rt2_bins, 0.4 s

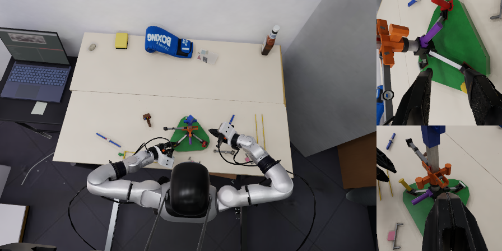R 281 -80 194, 40 81 -42, 90 -44 -1, 0. L 222 84 109, 47 -66 -59, -65 19 -73, 32. Camera -13 14 1079, 33 1 -94, 6 -100 1

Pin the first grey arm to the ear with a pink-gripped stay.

0 128 128 128 129 129 127 255 116 106 120 163 176 132 155
